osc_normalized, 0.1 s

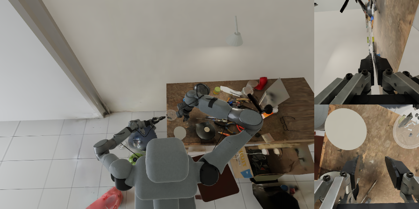R 427 -176 187, -1 7 -100, 95 32 1, 43. L 510 -39 56, 32 -95 -1, -1 1 -100, 4. Camera -81 25 1354, 49 0 -87, -4 -100 -2

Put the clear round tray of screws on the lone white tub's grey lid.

[0.000, 0.000, 0.000, 0.000, 0.000, 0.000, 0.16, -0.015, -0.004, 0.022, 0.000, 0.000, 0.000, 1.00]
